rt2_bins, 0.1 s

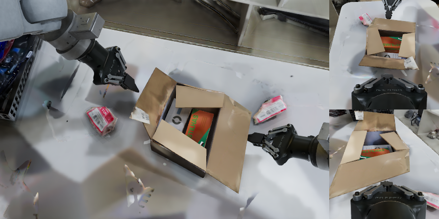R 456 -141 43, 22 77 -59, 96 -28 0, 0. L 492 124 120, -6 -59 -81, -100 9 1, 0. Camera 98 -18 990, 38 8 -92, 19 -98 0

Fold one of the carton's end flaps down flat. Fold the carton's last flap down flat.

0 127 130 137 128 128 128 254 127 124 124 128 128 128 254
